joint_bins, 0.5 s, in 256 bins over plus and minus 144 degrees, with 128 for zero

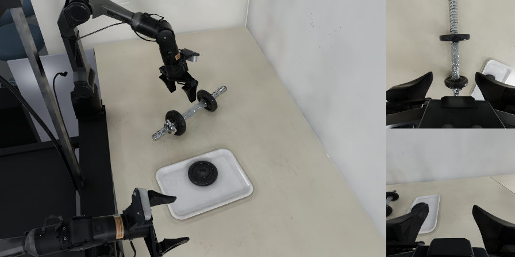R joints -1 0 1 22 22 -12, 177 -280 182, 94 9 -32, 5 -99 -14, 100. L joints -10 90 -55 -12 47 -32, 310 215 129, 19 -17 -97, 45 -86 23, 100. Camera 98 -745 994, 17 66 -73, 97 -25 0

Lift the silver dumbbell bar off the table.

128 128 128 128 128 128 255 128 132 125 128 129 126 255
